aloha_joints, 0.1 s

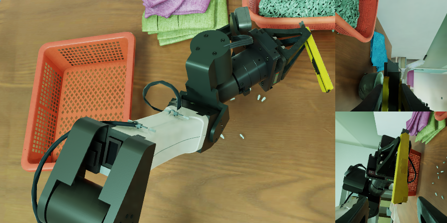R joints 2 98 29 69 -64 78, 347 -90 189, 42 91 -1, 19 -9 -98, 46. L joints -19 103 46 44 31 -79, 426 18 174, 63 -75 -18, 6 -19 98, 17. Camera -1 -2 852, 38 30 -88, 14 -95 -27
[-0.339, 1.793, 0.811, 0.772, 0.541, -1.386, 0.19, 0.035, 1.711, 0.515, 1.196, -1.116, 1.358, 0.51]

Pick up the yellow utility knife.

[-0.271, 1.807, 0.784, 0.883, 0.720, -1.571, 0.00, 0.140, 1.896, 0.735, 1.258, -1.202, 1.744, 0.50]
